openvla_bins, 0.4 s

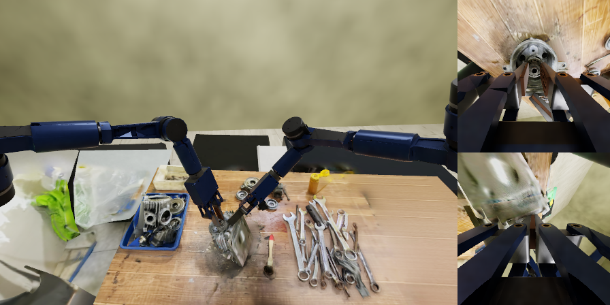R 13 210 678, -69 73 0, -5 -5 -100, 0. L -34 215 705, 32 83 45, 46 -55 69, 18. Base. Camera 734, -1 -79 -62

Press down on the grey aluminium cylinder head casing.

128 128 128 128 128 128 0 129 130 130 128 128 128 0 128 128 128
